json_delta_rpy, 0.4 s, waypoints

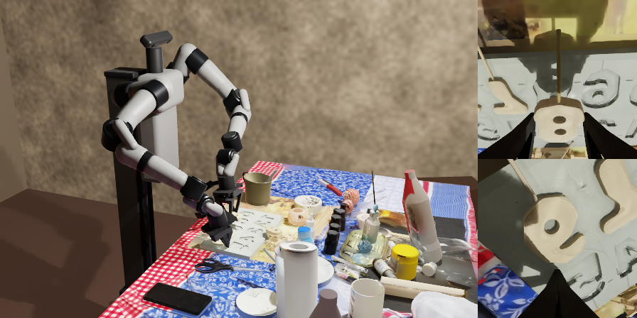R 385 -340 25, 18 26 -95, 53 79 31, 0. L 352 -196 65, 17 -4 -98, 15 99 -1, 42. Camera 883 -1672 832, -30 89 -34, 95 32 0

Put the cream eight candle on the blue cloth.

{"right": {"position": {"x": -6.5, "y": -5.9, "z": 17.4}, "rotation": {"roll": -0.3, "pitch": 0.4, "yaw": -0.2}}, "left": {"position": {"x": 21.6, "y": 73.3, "z": 96.4}, "rotation": {"roll": 0.4, "pitch": -0.8, "yaw": 3.4}, "grip": 0.00}}
